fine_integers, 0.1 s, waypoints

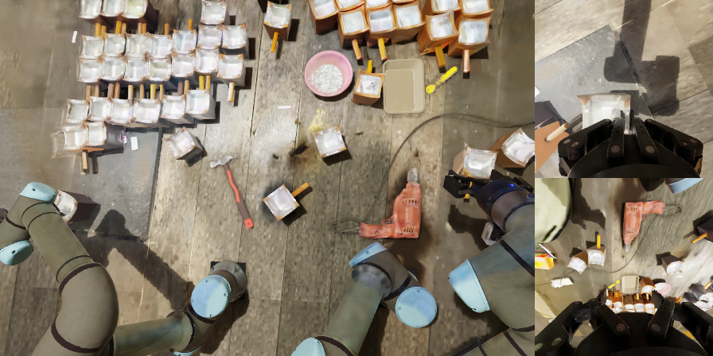R 366 -371 411, 47 -2 -88, 2 100 -1, 87. L 240 889 161, 2 -1 -100, -87 50 -3, 11. Camera 294 0 1180, 8 13 -99, 1 -99 -13
36648,-37085,41089,278,26551,-157,8701,24023,88880,16081,-15626,27085,-345,1078

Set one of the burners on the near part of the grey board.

36648,-37085,41089,278,26551,-157,8700,24236,88928,15564,-15656,27023,-430,12
